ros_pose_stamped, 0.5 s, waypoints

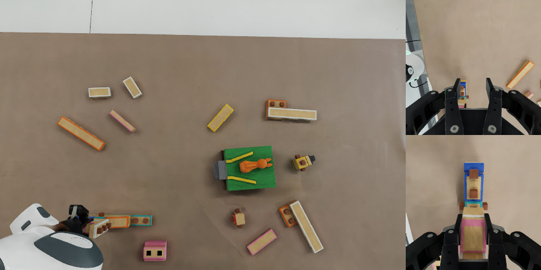R 309 295 121, 0 0 -100, 100 -1 0, 32. L 364 480 280, 0 -1 -100, 100 -3 0, 47. Camera 452 1 864, 15 -2 -99, 0 -100 2
right_pose: {position: {x: 0.3090, y: 0.2952, z: 0.1213}, orientation: {x: 0.711, y: 0.703, z: -0.001, w: 0.002}}
right_gripper: {position: 0.0316}
left_pose: {position: {x: 0.3639, y: 0.4800, z: 0.2801}, orientation: {x: 0.718, y: 0.696, z: -0.001, w: 0.002}}
left_gripper: {position: 0.0474}

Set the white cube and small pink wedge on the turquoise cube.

right_pose: {position: {x: 0.3100, y: 0.2964, z: 0.1167}, orientation: {x: 0.710, y: 0.705, z: 0.000, w: 0.001}}
right_gripper: {position: 0.0004}
left_pose: {position: {x: 0.3642, y: 0.4801, z: 0.2792}, orientation: {x: 0.718, y: 0.696, z: -0.002, w: 0.002}}
left_gripper: {position: 0.0476}
